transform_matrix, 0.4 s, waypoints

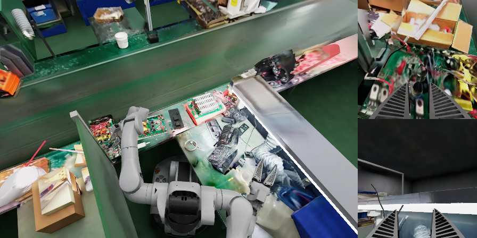R 220 -437 354, 87 -38 30, -40 -92 0, 59. L 416 540 39, -42 57 -70, 75 66 9, 34. Camera -200 15 1346, 56 3 -83, 7 -100 1
right matrix: -0.280 -0.396 0.874 0.220 0.120 -0.918 -0.378 -0.437 0.952 -0.001 0.305 0.354; gripper: 0.059
left matrix: -0.514 0.745 -0.425 0.416 0.484 0.661 0.574 0.540 0.708 0.090 -0.701 0.039; gripper: 0.034

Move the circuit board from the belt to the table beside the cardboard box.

right matrix: -0.272 -0.386 0.881 0.220 0.117 -0.923 -0.368 -0.437 0.955 0.003 0.296 0.355; gripper: 0.060
left matrix: -0.512 0.743 -0.431 0.413 0.496 0.665 0.558 0.536 0.701 0.072 -0.709 0.036; gripper: 0.036
